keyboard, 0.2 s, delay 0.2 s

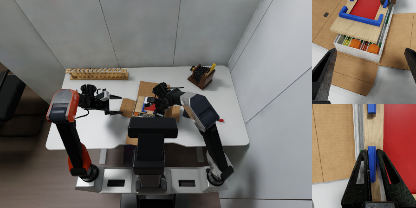R -15 901 434, -42 90 8, 18 0 98, 9. L -208 848 455, 93 35 13, 14 0 -99, 84. Camera 986, -1 88 48, 100 1 0

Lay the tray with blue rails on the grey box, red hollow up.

R> f2 s1 x9
